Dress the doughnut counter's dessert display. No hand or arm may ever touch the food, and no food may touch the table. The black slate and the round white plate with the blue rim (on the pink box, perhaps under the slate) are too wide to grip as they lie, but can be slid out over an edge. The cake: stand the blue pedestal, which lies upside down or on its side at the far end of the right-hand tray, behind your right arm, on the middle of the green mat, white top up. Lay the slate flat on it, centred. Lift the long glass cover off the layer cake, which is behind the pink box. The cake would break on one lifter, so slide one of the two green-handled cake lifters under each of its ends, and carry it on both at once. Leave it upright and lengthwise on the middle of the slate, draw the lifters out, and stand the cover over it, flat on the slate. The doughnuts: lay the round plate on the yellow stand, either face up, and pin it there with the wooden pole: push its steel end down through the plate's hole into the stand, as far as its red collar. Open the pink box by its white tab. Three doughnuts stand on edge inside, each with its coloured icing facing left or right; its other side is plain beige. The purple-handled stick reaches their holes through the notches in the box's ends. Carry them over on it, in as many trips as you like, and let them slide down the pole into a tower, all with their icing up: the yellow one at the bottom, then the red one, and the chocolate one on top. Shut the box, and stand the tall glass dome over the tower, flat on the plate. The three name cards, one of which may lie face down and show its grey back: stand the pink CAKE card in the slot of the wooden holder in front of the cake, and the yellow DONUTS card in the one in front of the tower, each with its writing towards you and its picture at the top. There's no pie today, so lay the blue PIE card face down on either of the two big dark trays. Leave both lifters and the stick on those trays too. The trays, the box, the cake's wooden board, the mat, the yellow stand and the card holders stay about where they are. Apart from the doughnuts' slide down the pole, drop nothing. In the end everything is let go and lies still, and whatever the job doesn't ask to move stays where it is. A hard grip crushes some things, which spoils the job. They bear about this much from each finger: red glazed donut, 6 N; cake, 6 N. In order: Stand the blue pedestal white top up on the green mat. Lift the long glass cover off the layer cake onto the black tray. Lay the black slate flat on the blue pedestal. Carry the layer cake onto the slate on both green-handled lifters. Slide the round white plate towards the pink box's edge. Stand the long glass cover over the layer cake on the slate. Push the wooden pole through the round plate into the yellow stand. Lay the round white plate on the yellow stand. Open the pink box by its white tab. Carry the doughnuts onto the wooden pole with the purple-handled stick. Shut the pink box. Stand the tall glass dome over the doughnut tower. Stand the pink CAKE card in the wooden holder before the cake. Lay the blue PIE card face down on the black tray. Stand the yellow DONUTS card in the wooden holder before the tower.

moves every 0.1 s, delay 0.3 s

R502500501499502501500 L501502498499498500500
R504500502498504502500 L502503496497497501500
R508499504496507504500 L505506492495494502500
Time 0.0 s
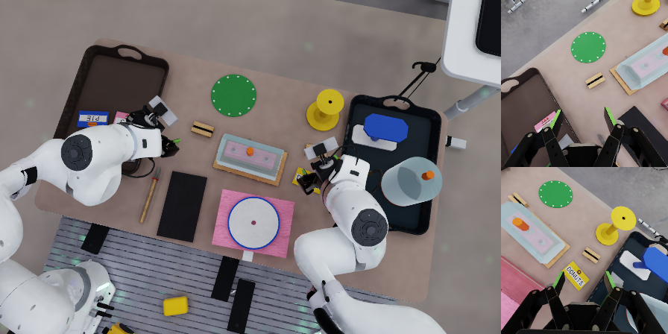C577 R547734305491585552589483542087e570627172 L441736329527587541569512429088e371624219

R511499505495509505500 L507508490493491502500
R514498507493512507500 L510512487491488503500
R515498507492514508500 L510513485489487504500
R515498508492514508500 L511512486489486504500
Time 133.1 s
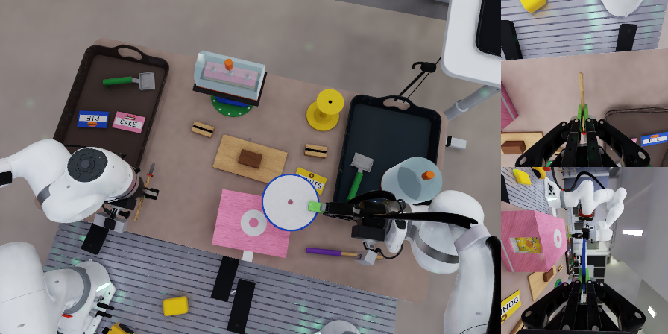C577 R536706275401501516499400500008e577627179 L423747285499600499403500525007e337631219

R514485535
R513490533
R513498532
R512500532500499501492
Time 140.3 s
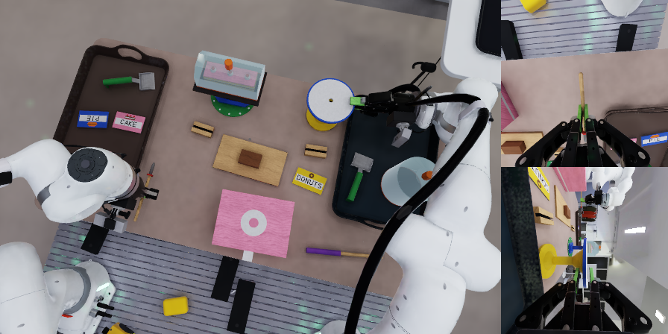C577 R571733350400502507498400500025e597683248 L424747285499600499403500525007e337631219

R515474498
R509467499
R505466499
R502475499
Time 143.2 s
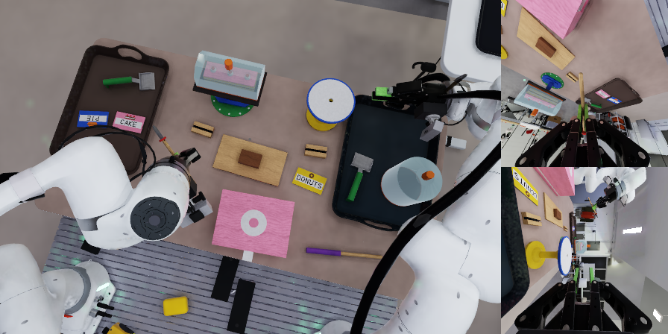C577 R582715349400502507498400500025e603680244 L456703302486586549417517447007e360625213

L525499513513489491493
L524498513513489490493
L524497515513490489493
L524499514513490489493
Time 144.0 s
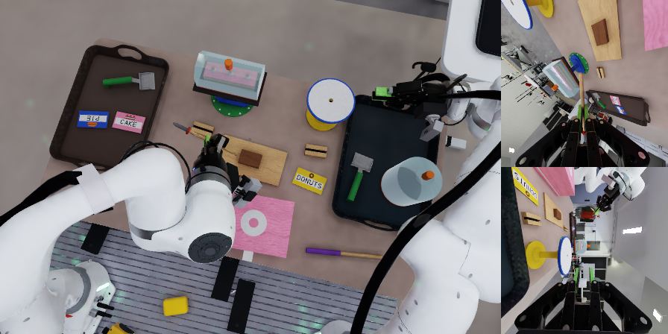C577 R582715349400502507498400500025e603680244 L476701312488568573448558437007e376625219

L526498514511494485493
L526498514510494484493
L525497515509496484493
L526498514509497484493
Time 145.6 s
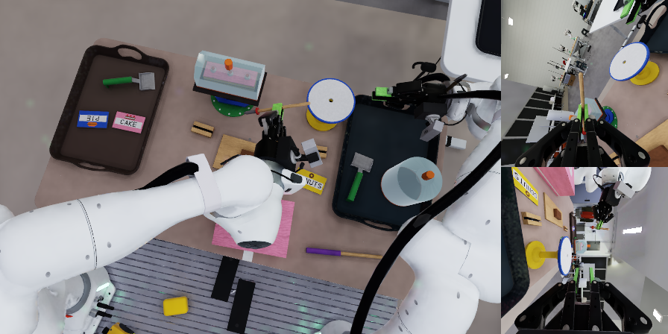C577 R582715350400502507498400500025e603680244 L517701333517529594540585466007e403634237

L526501512500503481493
L526502512500504481493
L525501513499504482493
L526501513499504481493
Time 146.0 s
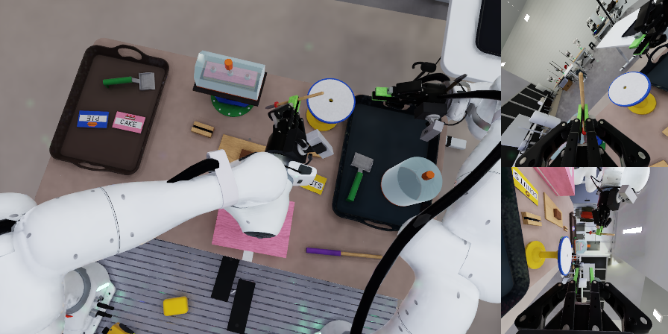C577 R582715350400502507498400500025e603680244 L529701339527520594564569467007e410639243

L527499513498505481493
L526498512498505482493
L525496513497505482493
L526495512496505482493
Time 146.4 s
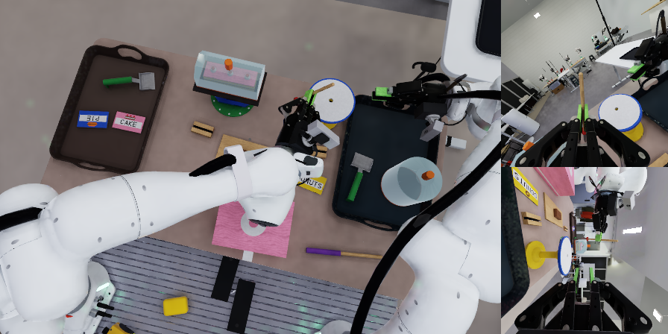C577 R582715350400502507498400500025e603680244 L540703344537513592579548462007e416645248

L526494512496506483493
L523494512496505484493
L515496508498503490493
L512500505498503492493
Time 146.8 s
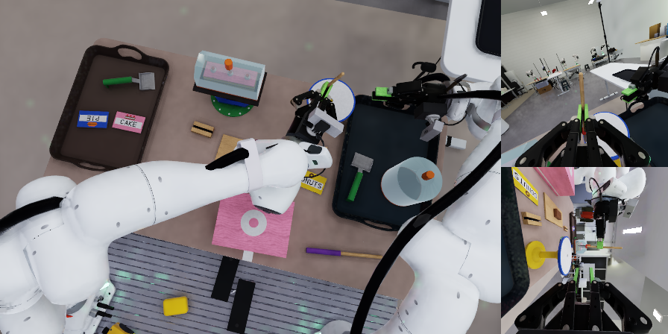C577 R582715350400502507498400500025e603680244 L550702348546507589586523454007e420651252

L512502503498503491493
L511503505499503493493
L507505504499501496493
L505503501500501497493
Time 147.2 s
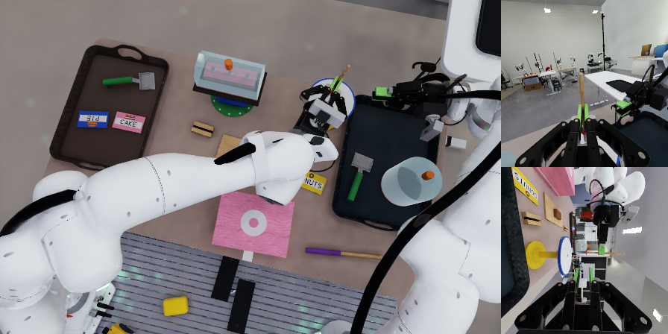C577 R582715350400502507498400500025e603680244 L556701351551504586586507449007e424657256

L503503501
L503505502500501498493
L502505501
L501504500
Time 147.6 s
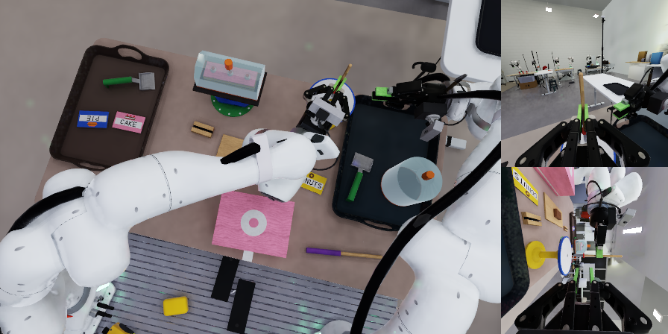C577 R582715350400502507498400500025e603680244 L559704353552502585585502448007e425660258

L500502500
hold
L501498501
L501498500
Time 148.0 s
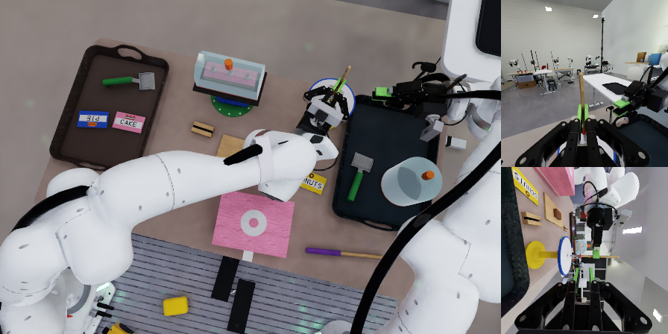C577 R582715350400502507498400500025e603680244 L559707353553502585585500447007e426662258

hold
hold
hold
hold
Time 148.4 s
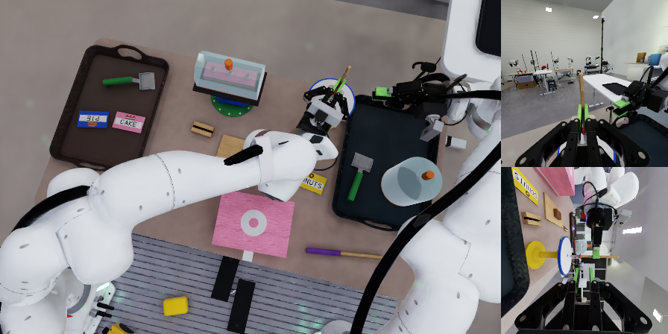C577 R582715350400502507498400500025e603680244 L559707353553501585585500447007e426662258

L499501500
L498502499
L498505499
L498506498
L498504498
L499504499501499500493
L499505499
L499506499
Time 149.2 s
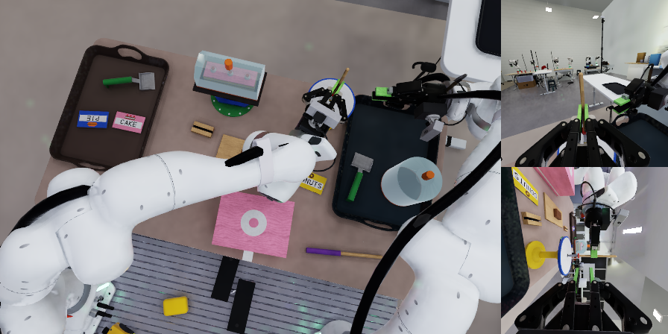C577 R582715350400502507498400500025e603680244 L559709353553501585585500447007e426662258

L499506499
L500506500
L500507500
L500507500
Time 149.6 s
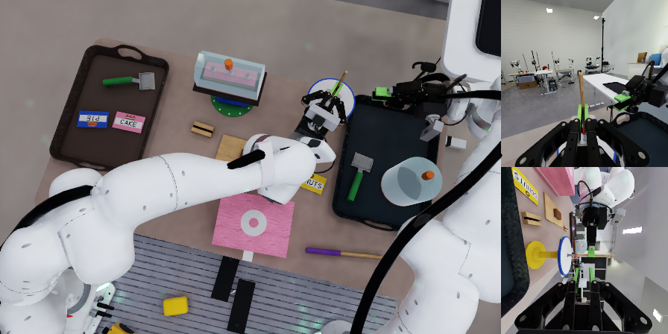C577 R582715350400502507498400500025e603680244 L558711352552501585585501448007e427662258

L499506500
L499505501
L499506501
L500506501
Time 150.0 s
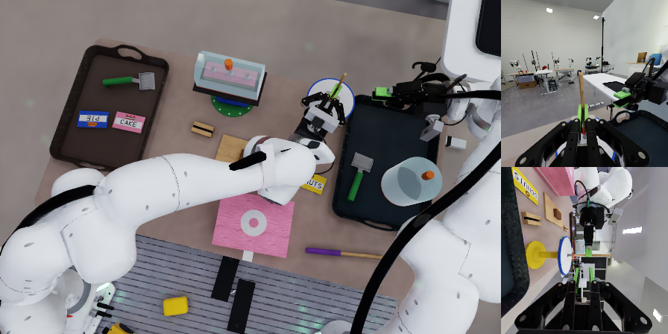C577 R582715350400502507498400500025e603680244 L558714352552501585585500448007e427663258

L500506500
L500506500
L500505500
L500505500
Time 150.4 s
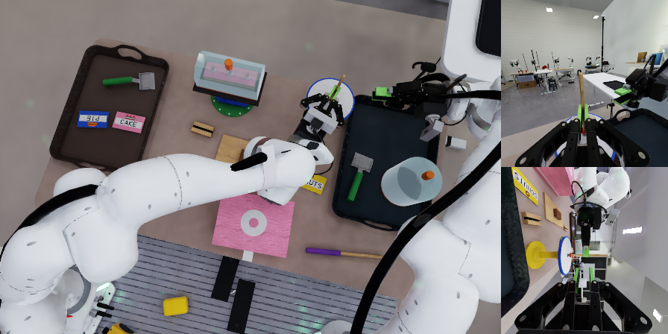C577 R582715350400502507498400500025e603680244 L558716352552501585585501448007e428664259

L500503500
hold
hold
hold
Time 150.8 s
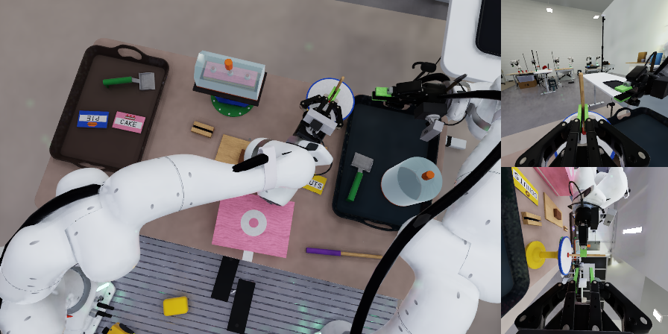C577 R582715350400502507498400500025e603680244 L558718352552501585585501448007e428665259

hold
hold
hold
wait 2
L500502500500500500529
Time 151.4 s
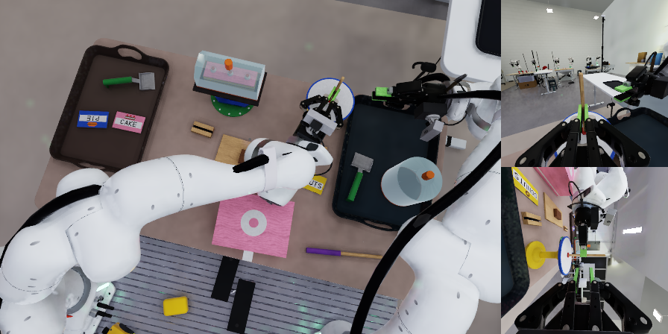C577 R582715350400502507498400500025e603680244 L558718352552500585585501448007e428665259

L500502500500500500529
L500501500500500500528
L500496500500500500518
L499496497500501500508
L496500494
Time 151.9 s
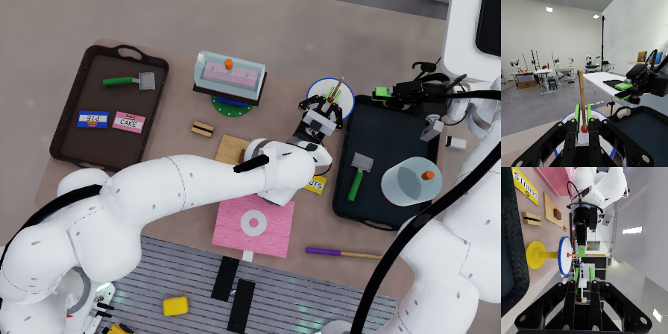C577 R582715350400502507498400500025e603680244 L558720352552501585585501448023e428665259

L491499489
L489496484
L487489480
L487483481
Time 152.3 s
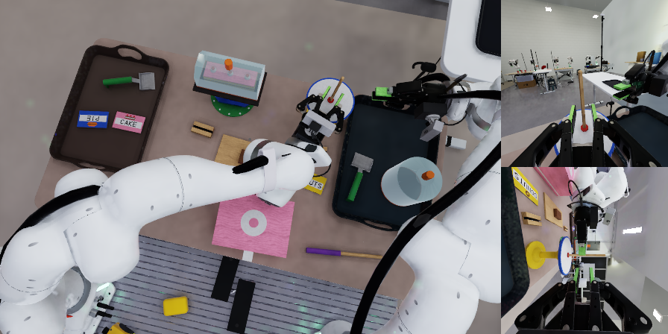C577 R582715350400502507498400500025e603680244 L558719351553501585585501447036e428663258

L488477485
L491475489
L494481493
L496487495
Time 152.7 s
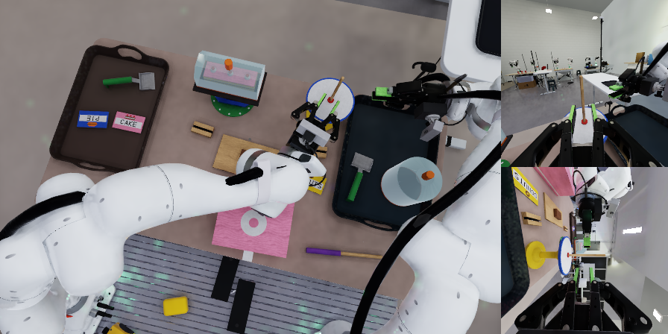C577 R582715350400502507498400500025e603680244 L553714343553501585585501447036e424656254

L498495498
hold
hold
hold
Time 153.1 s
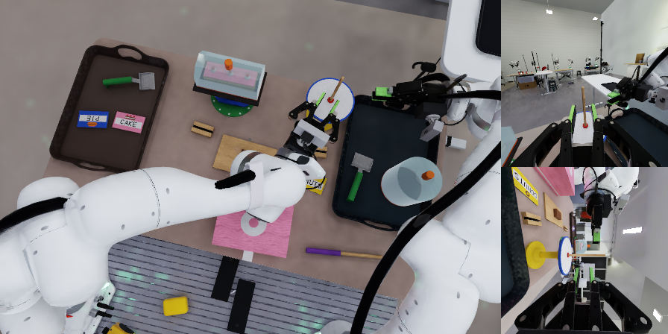C577 R582715350400502507498400500025e603680244 L551706341553500585585500447036e420651251

L498500497500500502500
L496500493500500503500
L492500485499501506500
L489499479499502508500
L485499473499503511500
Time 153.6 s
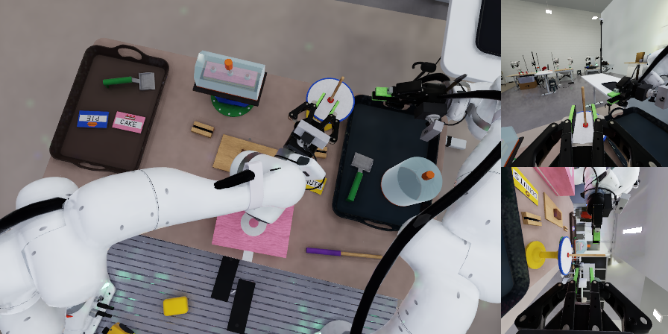C577 R582715350400502507498400500025e603680244 L551706340553501585585502447036e419649251

L483499471499503512500
L482500470499503513500
L483499470499503513500
L483501470498503513500
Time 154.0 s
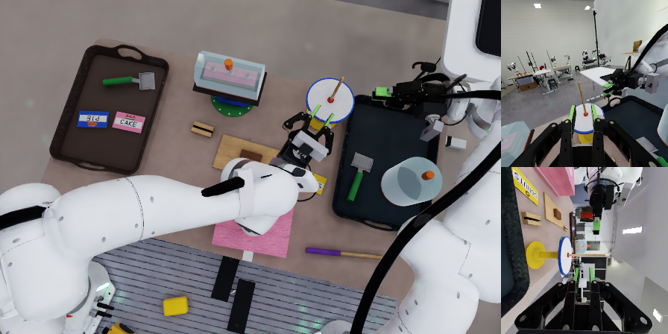C577 R582715350400502507498400500025e603680244 L546706331555510583582513444036e414643246

L483500470499503512500
L483500471499503512504
L483501470499503513500
L483500471499502513505
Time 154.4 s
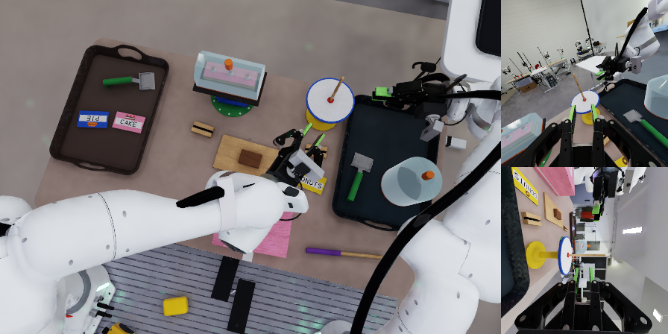C577 R582715350400502507498400500025e603680244 L540706318557522579575527439036e407636240

L482500471499502513500
L482501470498503513500
L483500470498503513500
L483499471499503513500
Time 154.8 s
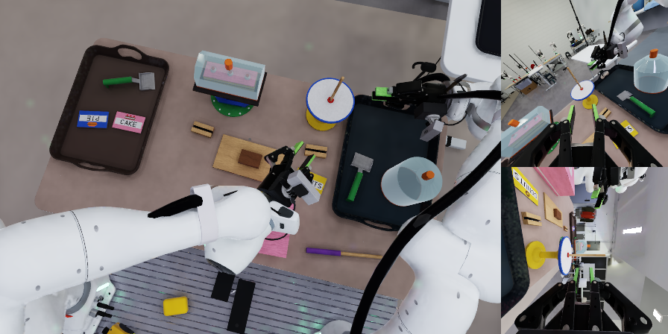C577 R582715350400502507498400500025e603680244 L534707305555534576565539435041e399631234

L483500470499503513500
L482501470499503513500
L482500471499502513500
L482500470499502513505
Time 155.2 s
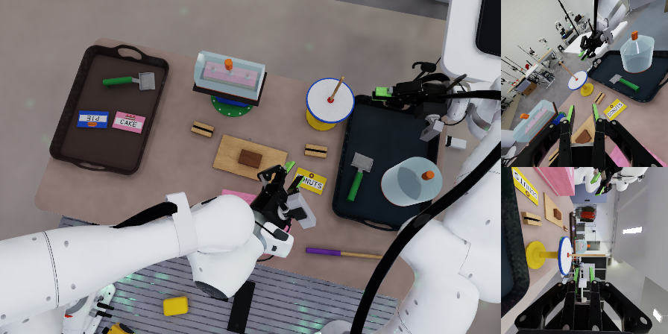C577 R582715350400502507498400500025e603680244 L527707292551546573553550431042e392628227

L482500470498503513505
L482501471498503513505
L482502472499503513500
L484505471499502512500
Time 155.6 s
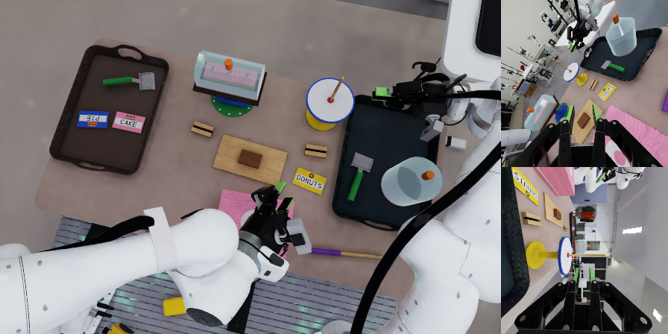C577 R582715350400502507498400500025e603680244 L520707279545556569539557428045e385626222

L484507472499502512500
L484511474499503512500
L484514474499503512500
L484516474499502511500
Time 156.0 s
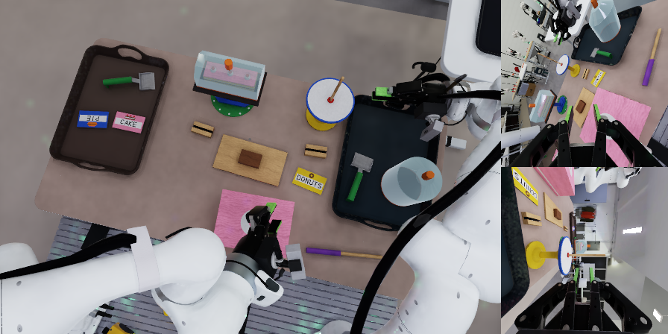C577 R582715350400502507498400500025e603680244 L514709267537565566525562426048e380625217

L485515474499502511500
L485515474499503511500
L485516475498502511500
L487515477499502510500
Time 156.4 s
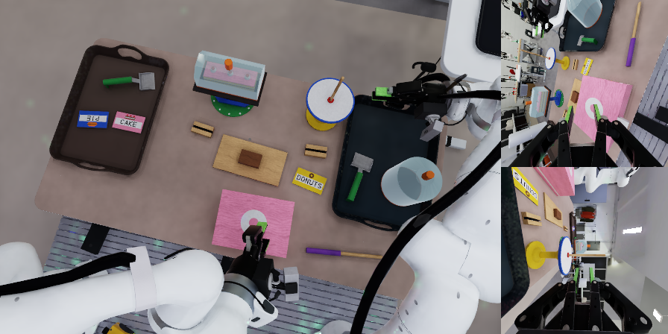C577 R582715350400502507498400500025e603680244 L508715256528572564510564424048e378625216

L490512480499502509500
L492509484499501507500
L496504492500500504500
L497504494500501503505
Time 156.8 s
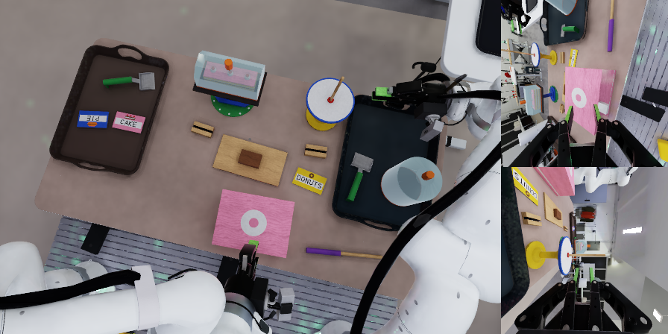C577 R582715350400502507498400500025e603680244 L502721245519576562497563423048e379625215

L496505493500501504505
L495505492500501504500
L497504493
L497503494499500502500
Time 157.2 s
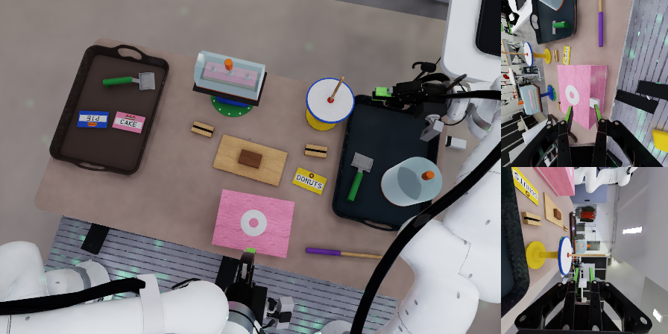C577 R582715350400502507498400500025e603680244 L500723242516578561492563422049e380625215

L497503496
L498502496500500502500
L498502495500500502500
L497503495500500503500
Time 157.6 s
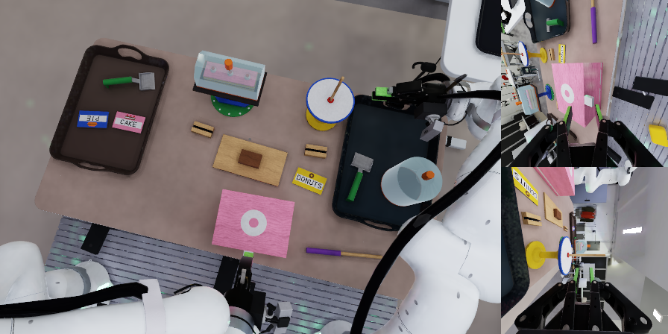C577 R582715350400502507498400500025e603680244 L498725239513579561489562422053e381625214

L499501497
hold
hold
hold
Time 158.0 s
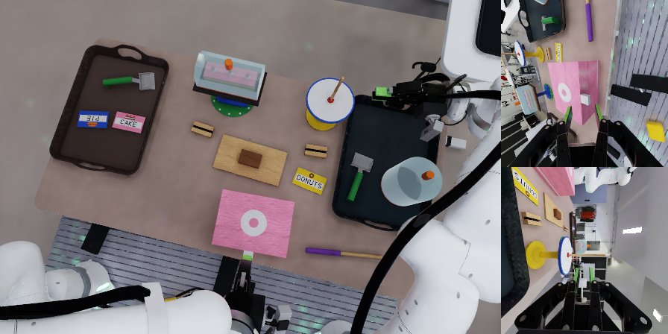C577 R582715350400502507498400500025e603680244 L497727237511579560487561422053e382625214

hold
L501505504
L502509508
L504515513
L505517516
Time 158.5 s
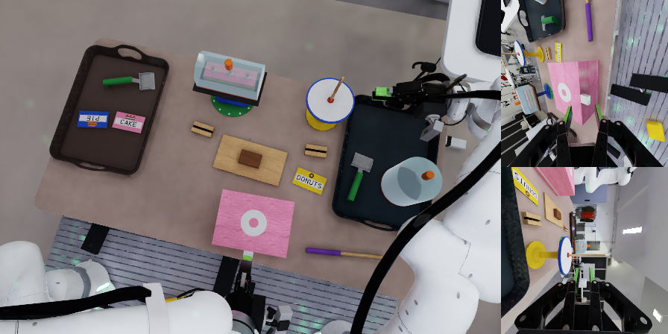C577 R582715350400502507498400500025e603680244 L497727237510579560486561422053e382625215

L504517515
L503515513
L502511509
L502508507
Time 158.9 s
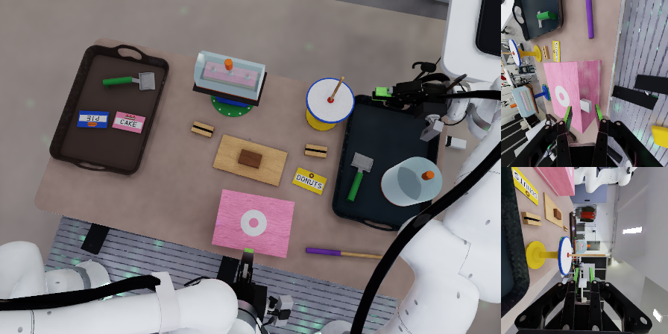C577 R582715350400502507498400500025e603680244 L498733242510579560486561422053e386626216

L502499504499501499500
L501491501
L499478500496500500492
L498471500494500501492
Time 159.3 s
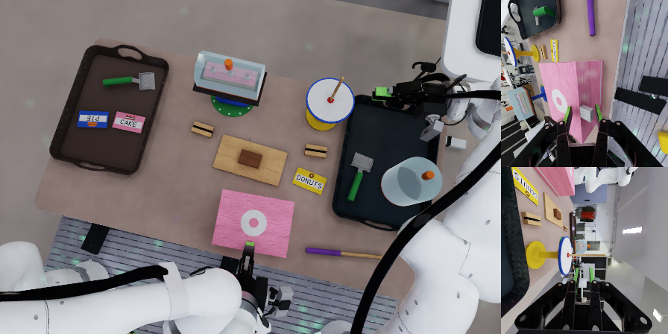C577 R582715350400502507498400500025e603680244 L499737245510579560486561422053e388626218

L500464505492500502489
L500462511492500502495
L501463516492500502491
L502464519492500502495
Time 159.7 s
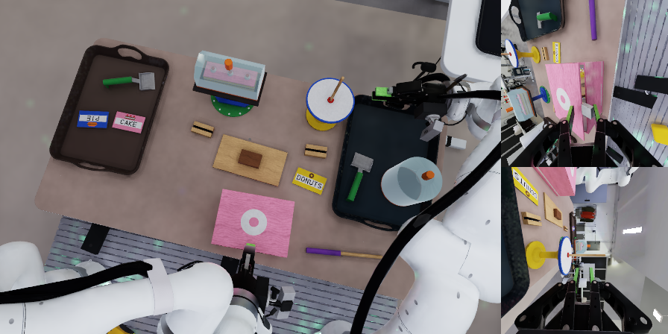C577 R582715350400502507498400500025e603680244 L499730244510583555486556419044e384626217

L503467523492500502493
L504469527492500502500
L504473529492500502494
L505477529492500502500
